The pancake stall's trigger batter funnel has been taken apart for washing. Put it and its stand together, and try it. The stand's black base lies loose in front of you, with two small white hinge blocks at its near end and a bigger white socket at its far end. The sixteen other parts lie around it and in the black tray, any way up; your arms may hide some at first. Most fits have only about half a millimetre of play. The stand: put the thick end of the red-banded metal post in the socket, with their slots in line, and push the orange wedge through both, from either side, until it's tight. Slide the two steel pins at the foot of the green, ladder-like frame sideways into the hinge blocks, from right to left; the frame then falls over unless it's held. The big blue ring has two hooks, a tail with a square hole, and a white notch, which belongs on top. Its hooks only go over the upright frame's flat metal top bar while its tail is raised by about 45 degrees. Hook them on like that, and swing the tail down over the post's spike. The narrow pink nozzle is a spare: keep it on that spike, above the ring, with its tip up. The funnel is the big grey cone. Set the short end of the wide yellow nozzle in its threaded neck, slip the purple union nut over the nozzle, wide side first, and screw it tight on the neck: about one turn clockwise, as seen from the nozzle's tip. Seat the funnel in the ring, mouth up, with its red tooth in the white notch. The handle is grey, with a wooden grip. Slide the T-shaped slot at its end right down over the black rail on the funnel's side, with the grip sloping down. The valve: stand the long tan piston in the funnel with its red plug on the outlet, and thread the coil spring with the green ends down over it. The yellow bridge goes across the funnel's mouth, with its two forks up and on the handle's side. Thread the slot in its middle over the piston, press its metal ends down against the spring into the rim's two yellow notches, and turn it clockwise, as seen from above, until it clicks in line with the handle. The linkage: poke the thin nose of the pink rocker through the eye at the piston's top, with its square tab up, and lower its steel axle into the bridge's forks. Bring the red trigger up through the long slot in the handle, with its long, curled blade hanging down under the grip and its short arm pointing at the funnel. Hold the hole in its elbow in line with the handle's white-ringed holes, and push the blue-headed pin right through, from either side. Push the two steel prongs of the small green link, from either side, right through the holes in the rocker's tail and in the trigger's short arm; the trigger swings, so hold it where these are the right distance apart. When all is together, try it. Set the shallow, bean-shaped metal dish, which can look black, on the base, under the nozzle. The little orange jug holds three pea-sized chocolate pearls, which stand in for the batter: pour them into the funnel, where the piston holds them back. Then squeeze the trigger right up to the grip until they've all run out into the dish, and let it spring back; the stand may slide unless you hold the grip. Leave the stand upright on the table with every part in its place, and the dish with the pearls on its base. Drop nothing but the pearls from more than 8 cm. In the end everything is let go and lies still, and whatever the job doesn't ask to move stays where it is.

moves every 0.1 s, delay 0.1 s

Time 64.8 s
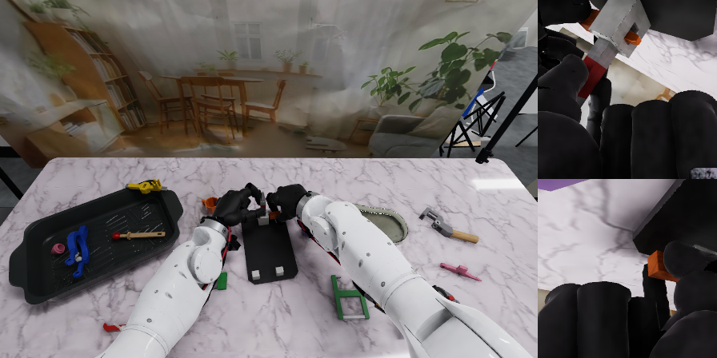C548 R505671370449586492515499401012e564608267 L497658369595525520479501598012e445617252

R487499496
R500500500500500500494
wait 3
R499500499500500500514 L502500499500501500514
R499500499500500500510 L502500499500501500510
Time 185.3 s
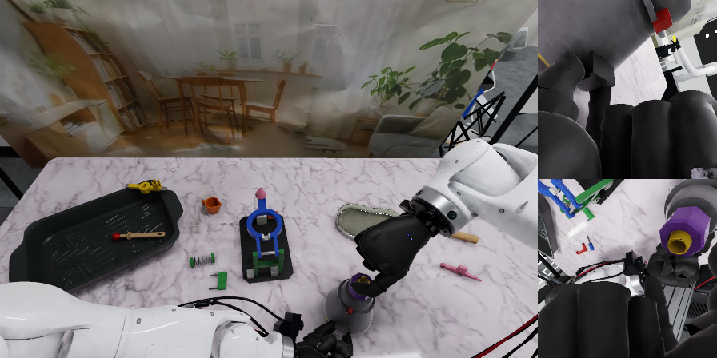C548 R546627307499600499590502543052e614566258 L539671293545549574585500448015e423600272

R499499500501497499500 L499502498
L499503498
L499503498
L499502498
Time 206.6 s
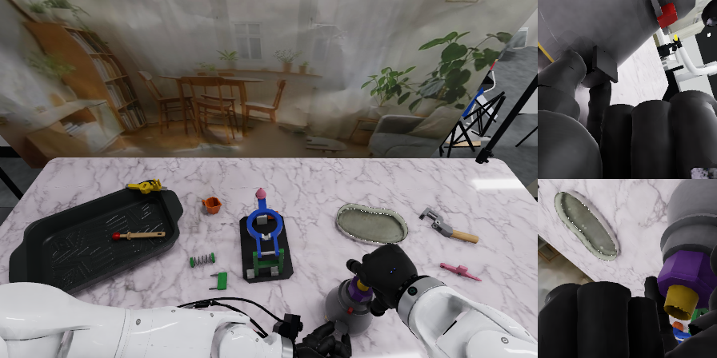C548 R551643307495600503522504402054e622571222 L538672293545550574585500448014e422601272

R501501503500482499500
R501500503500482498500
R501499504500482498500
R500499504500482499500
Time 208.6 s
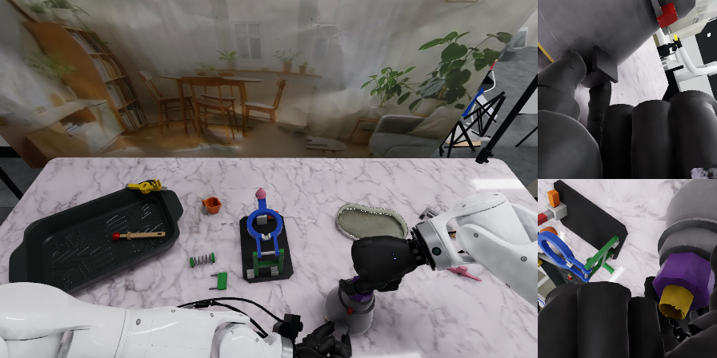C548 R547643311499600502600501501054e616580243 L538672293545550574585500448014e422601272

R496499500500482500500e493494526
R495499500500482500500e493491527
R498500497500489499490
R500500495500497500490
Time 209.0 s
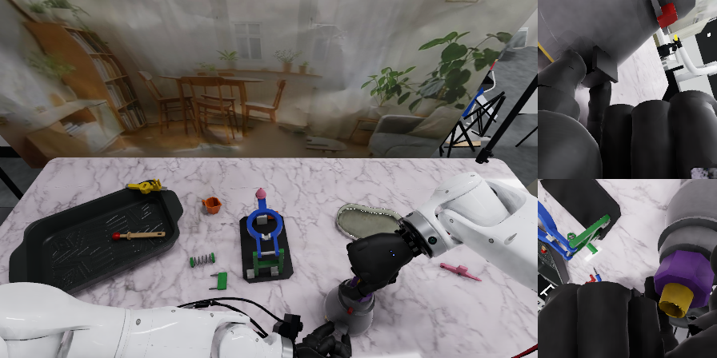C548 R546642310499600502597501522052e613578251 L538672293545550574585500448014e422601272

R501501493500499500478
R500500493500499500482
R501500496500500500492e503492500
R501501497500500500492e503493501
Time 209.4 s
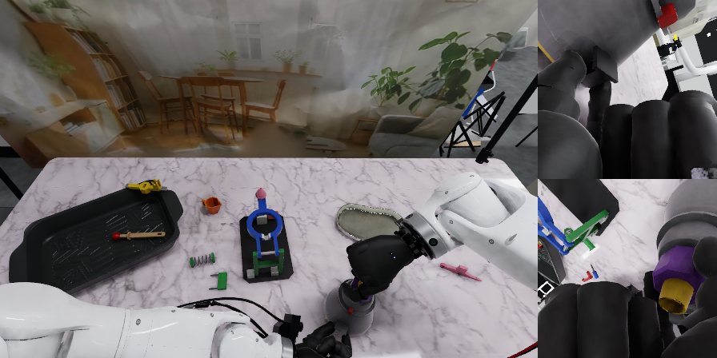C548 R546642309498600502597501522040e614577251 L539672293545550574585500448014e422601272

R501501497500499499492
R500501497
R500501497
R500501497
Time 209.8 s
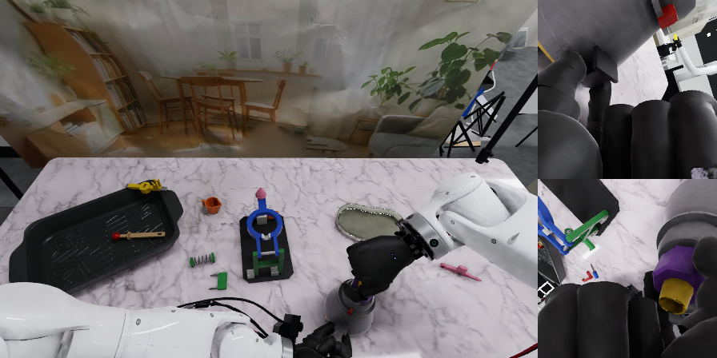C548 R546642309499600503597500523040e615576251 L538672293545550574585500448014e422601272

R500501498
R500501498
R500501498
R500501498
R500501498
R500501498
R500501498
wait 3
R501501499499506500490
R502501499499512500490
R503501499500514500490
R502501499500514500490
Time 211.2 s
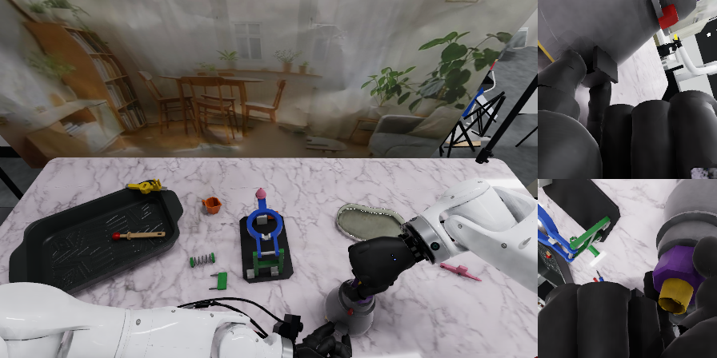C548 R546642309499600502600501509040e616575247 L538672293545550574585500448014e422601272

R502501499500514500490
R502501499500514500490
R502501499500515500490
R502501499500514500490e507486487
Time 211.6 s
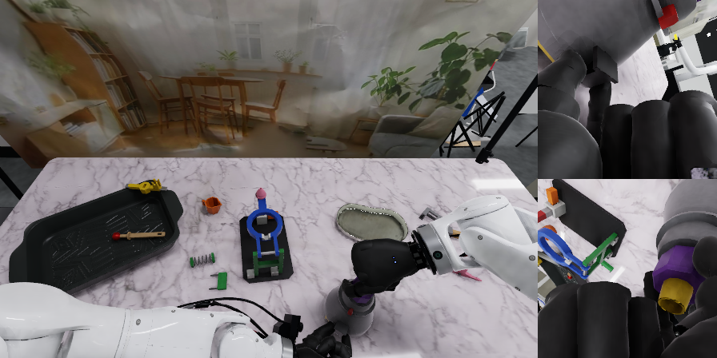C548 R547643309499600502599501487040e619572240 L538672293545550574585500448014e422601272

R502500498500514499490e507485489
R502501498500514499490
R502501498501514500490
R502501498500514500490
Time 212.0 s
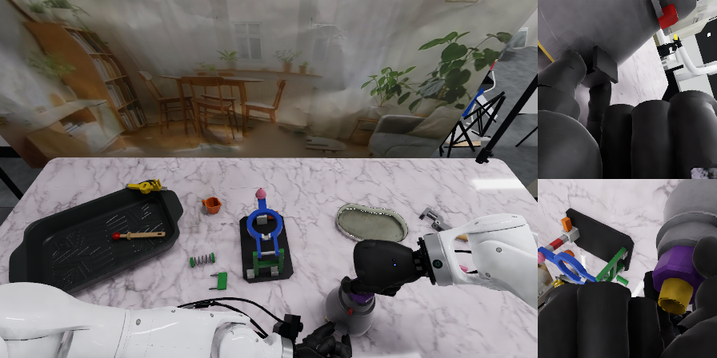C548 R548643309499600503594501467040e622567236 L538672293545550574585500448014e422601272

R502501498500514499490
R502501498500514499490
R501501498500514500490
R501501498500514500490
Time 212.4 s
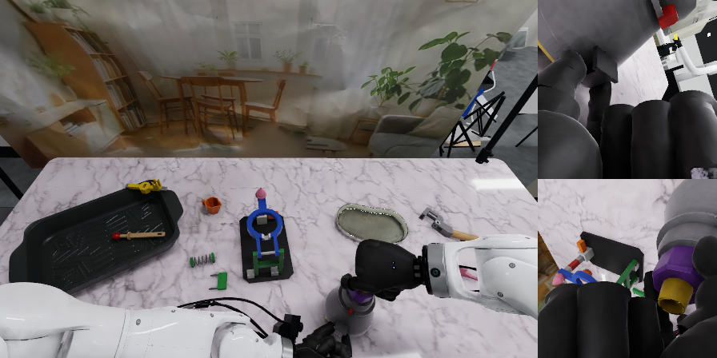C548 R549643308500600503585501448040e623563232 L538672293545550574585500448014e422601272

R502501497500514500490
R502501497500514500490
R501501498499514500490
R501501498499515500490
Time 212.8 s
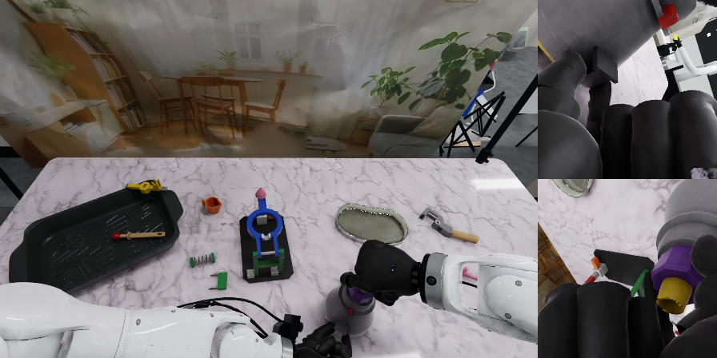C548 R549643308501600502573501431039e624560230 L538672293545550574585500448014e422601272

R501501498500515500504
R501501497500514500500
R501501497500514500500
R501501498499515500500
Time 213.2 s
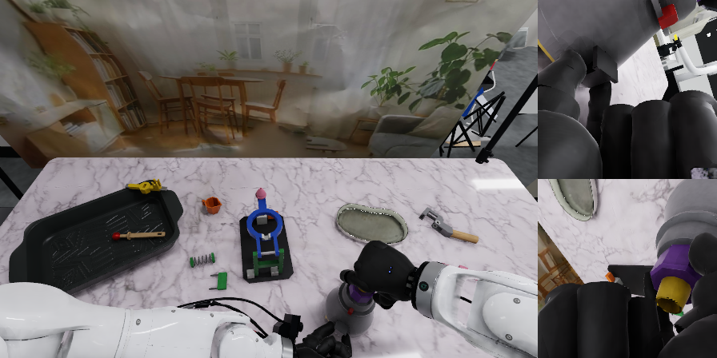C548 R549643307501600503557502418037e624560229 L538672293545550574585500448014e422601272

R501501498499515500500
R500501498500515500500
R500501498500515500500
R500501498500515501500
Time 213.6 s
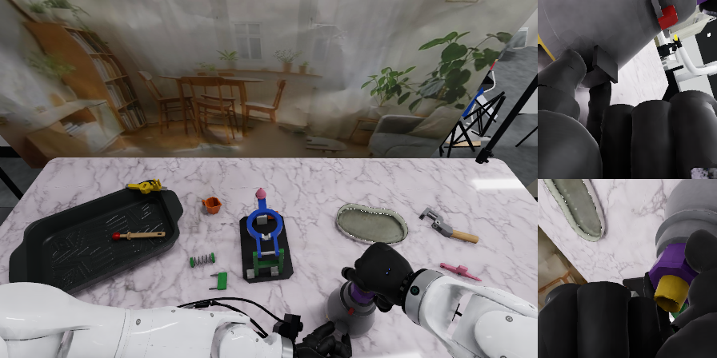C548 R550643306502600502538501407035e623562230 L538672293545550574585500448014e422601272

R500500498500515501500
R500500498499515500500
R498500499499514501500
R498500499500514501500
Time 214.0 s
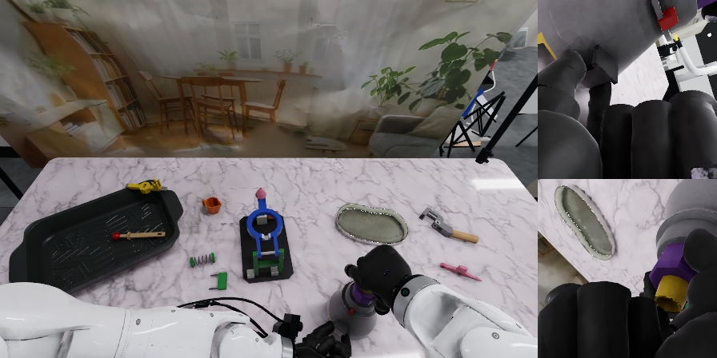C548 R551643306503600501517500401034e622567231 L538672293545550574585501448014e422601272

R497500498501515501500
R496500498500515501500
R495500498500514502500
R495499498500514502500
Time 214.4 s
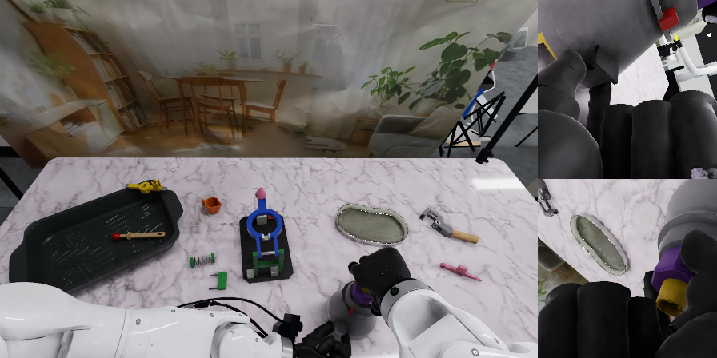C548 R552644305504600501495501400032e620575233 L538672293545550574585501448014e422601272

R495499499500508502500
R494499500
R495499500
R495499500
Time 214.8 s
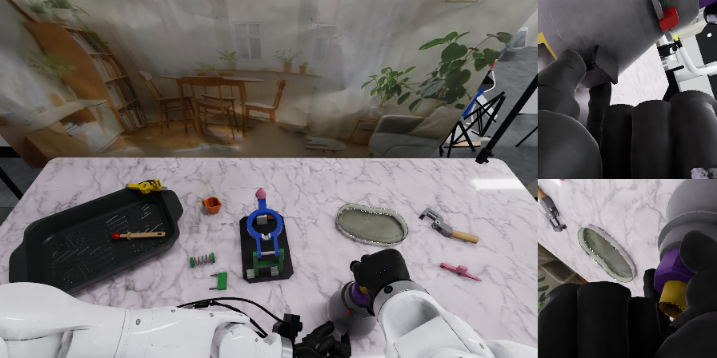C548 R551643305503600501488501401030e618579234 L538672293545550574586501448014e422601272

R496500500
R496500500
R496499500
R496499500
R496500500500500501510
R496500500500500501510
R496500499500500501505
R496499500
R496499500
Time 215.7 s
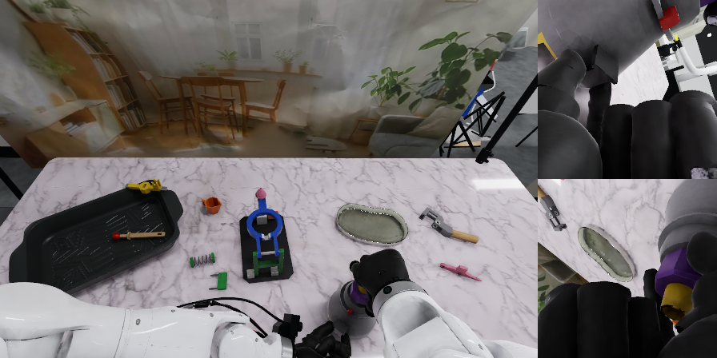C548 R551643305504600501488501401034e618579234 L538672293545550574586501448014e422601272

R496499500
R498499500500500502512
R500499500500500502512
R503498500500500501507
